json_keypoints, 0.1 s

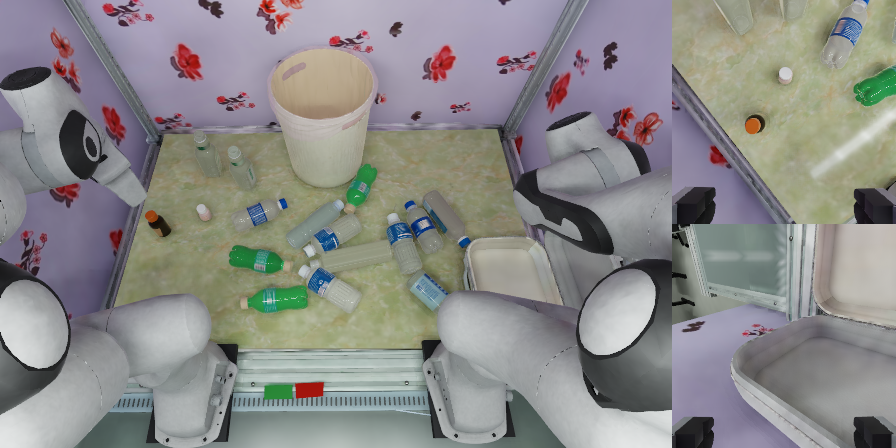R 168 -549 270, -56 -47 -68, 77 0 -63, 78. L 329 434 285, -2 2 -100, -62 -78 0, 76. Camera -127 -27 938, 48 1 -87, -1 -100 -2
{"right": {"points": [235.2, -492.7, 351.7, 130.0, -549.2, 301.2, 205.8, -549.7, 239.0]}, "left": {"points": [331.0, 431.8, 404.8, 298.7, 396.4, 284.8, 358.6, 471.3, 284.9]}}

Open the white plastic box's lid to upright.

{"right": {"points": [234.8, -515.8, 354.9, 129.6, -568.3, 300.4, 206.8, -569.3, 240.2]}, "left": {"points": [330.9, 431.8, 404.8, 298.8, 396.5, 284.8, 358.5, 471.2, 284.9]}}
